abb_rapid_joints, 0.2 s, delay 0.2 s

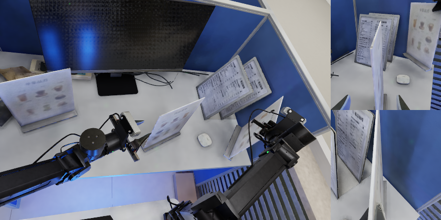R joints -61 78 82 -36 -18 -11, 248 -633 335, 63 -58 -52, -66 -75 4, 3. L joints -57 101 63 38 9 0, 280 -167 270, 40 -91 -3, -91 -40 4, 45. Camera 10 -7 878, 46 -33 -82, -15 -94 30
T_ROB_R: MoveAbsJ [-61.0,77.6,82.0,-35.6,-18.0,-10.9], vmax, fine, tool0;
T_ROB_R: g_MoveTo 2.9;
T_ROB_L: MoveAbsJ [-57.2,101.3,63.0,38.4,8.8,0.2], vmax, fine, tool0;
T_ROB_L: g_MoveTo 44.9;

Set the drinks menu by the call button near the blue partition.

T_ROB_R: MoveAbsJ [-74.0,94.1,99.1,-52.7,-52.0,-40.5], vmax, fine, tool0;
T_ROB_R: g_MoveTo 0.0;
T_ROB_L: MoveAbsJ [-56.1,103.7,66.4,37.1,11.0,-0.9], vmax, fine, tool0;
T_ROB_L: g_MoveTo 45.7;
